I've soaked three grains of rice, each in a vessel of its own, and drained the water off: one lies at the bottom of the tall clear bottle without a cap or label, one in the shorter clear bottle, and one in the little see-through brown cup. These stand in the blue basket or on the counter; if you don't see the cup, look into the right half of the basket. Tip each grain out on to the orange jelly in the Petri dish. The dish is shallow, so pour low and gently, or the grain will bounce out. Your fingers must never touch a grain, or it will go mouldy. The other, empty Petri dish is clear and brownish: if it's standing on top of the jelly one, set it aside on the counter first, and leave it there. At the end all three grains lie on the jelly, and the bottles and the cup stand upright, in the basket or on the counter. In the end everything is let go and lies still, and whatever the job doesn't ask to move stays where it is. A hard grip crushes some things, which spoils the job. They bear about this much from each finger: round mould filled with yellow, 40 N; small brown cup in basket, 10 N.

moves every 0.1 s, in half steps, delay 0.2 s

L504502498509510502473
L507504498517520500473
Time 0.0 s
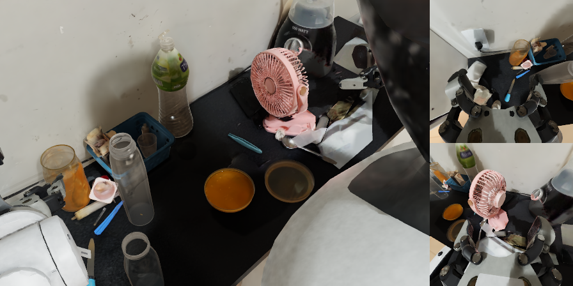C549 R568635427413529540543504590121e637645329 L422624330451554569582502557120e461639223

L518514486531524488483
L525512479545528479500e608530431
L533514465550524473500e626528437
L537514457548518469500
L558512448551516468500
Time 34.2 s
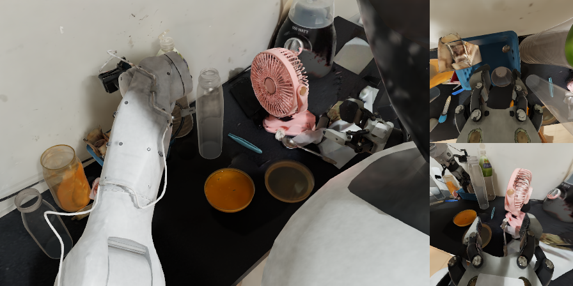C549 R558644396415501553553500585085e664596326 L459653396475587542581495559042e465619294

L495478504e486480502
L495488504
L498490503
L499488504
L499490504
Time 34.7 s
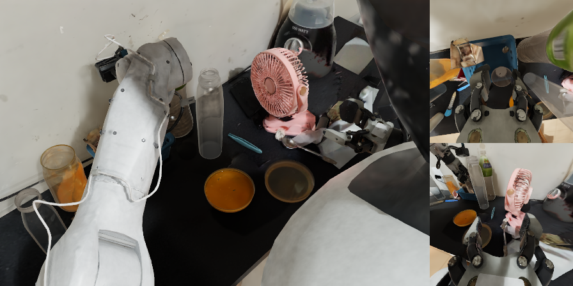C549 R558644396415501553553500585085e664596326 L459650396475587542581495559042e462615295

L499492502
L500496500
hold
hold
hold
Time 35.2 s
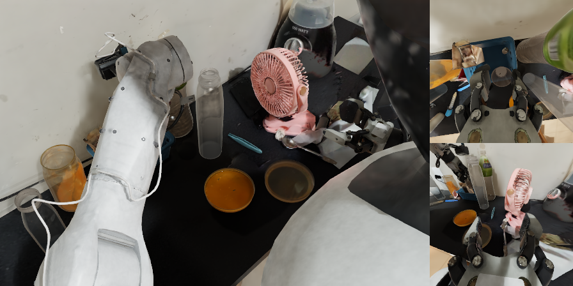C549 R558644396415501553553500585085e664596326 L459648397474586543581495559042e460615293

L503498492500512500500
L505496484500526500500
L506490452500536500500
L508486426500542500500e431506422
L516498415500542500500e431506412
L522510414502540504500
L537534420502532501500
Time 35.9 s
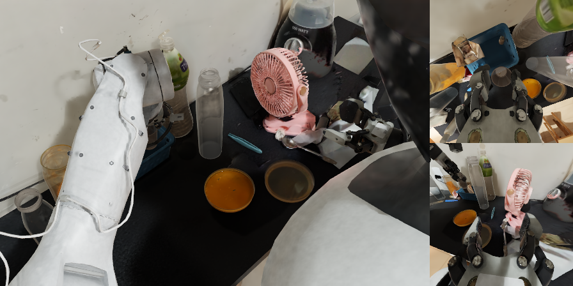C549 R558644396415501553553500585085e664596326 L461645384489586549595495530042e451617282

L540554425498522499500e473518425
L537566433497516498500e477510431
L528574436497514500500
L519580451498512499500
L513582465497512498500
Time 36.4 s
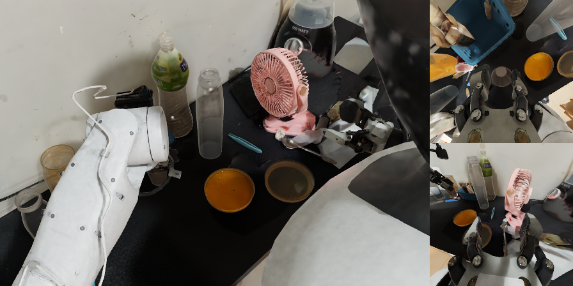C549 R558644396415501553553500585085e664596326 L469656367498586551599496510042e444620265

L505564479496506499500e496504475
L503546490e494496488
L500528497
L500520500
L500514500500500500520
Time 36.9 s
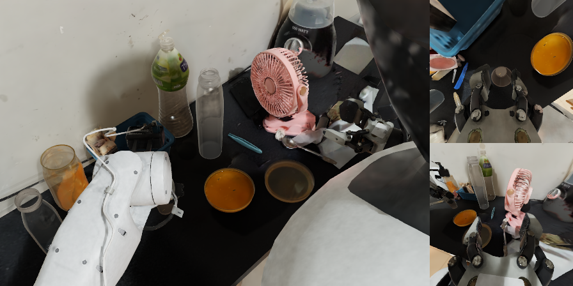C549 R558644396415501553553500585085e664596326 L470669362501587550600496505042e444623258

L501512498500500500520
L502508497500500500513
L502506497
L502506497
L502506497
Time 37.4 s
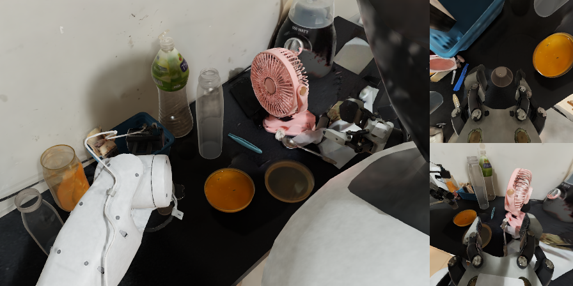C549 R558644396415501553553500585085e664596326 L470670363501586550600496505061e444623258

L501504498
hold
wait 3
L502502501516502499500
L500504503532504501500
L500512497550504503500
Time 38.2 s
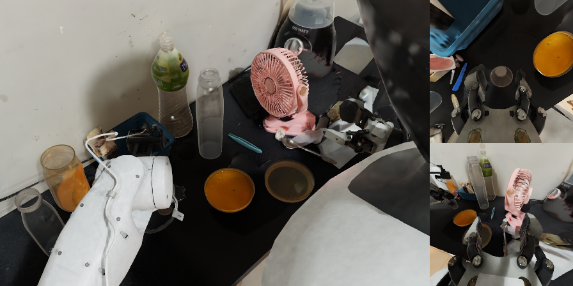C549 R558644396415501553553500585085e664596326 L470670364501584555600496504061e445625253

L501514498565504503500
L503524490566506502495
L503524490563506502495
L500524490549502501495
L500524490534502501500
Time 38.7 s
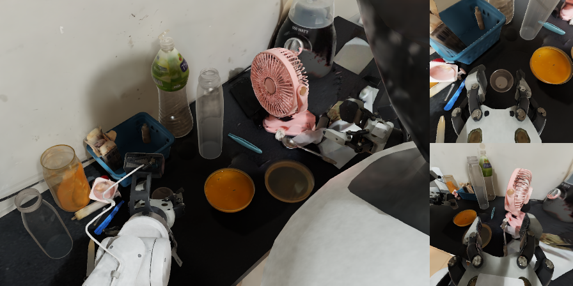C549 R558644396415501553553500585085e664596326 L470670366503539592600500497057e449631234

L501516496516502499495
L501512498501500498495
L502500501500500500495
L502498501500500500495
L500500500500500500495
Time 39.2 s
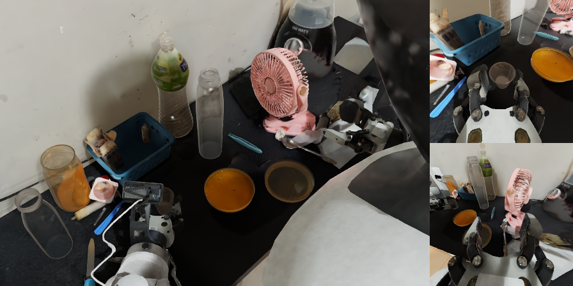C549 R558644396415501553553500585085e664596326 L470674365504526597600500496051e453634229

L500500500500500500495
L500500500500500500495
L500500500500500500495
L500500500500500500495
L500500500500500500495
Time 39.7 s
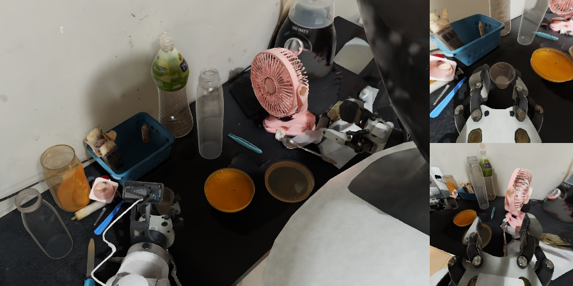C549 R558644396415501553553500585085e664596326 L470674365504526597600500496044e453634229

L500500500500500500495
L500500500500500500508
hold
hold
hold
